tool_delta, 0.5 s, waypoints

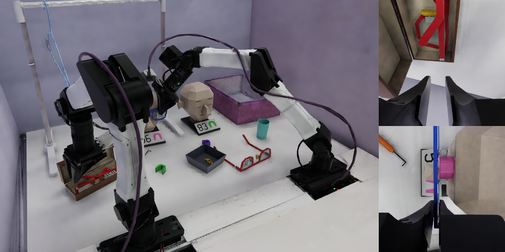R -110 471 963, -67 71 -19, -38 -11 92, 5. L -329 534 645, -9 99 7, 71 11 -70, 21. Camera 610, 0 49 87, 100 -1 0

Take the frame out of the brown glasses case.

R490499506499496502495 L500500500500500500499
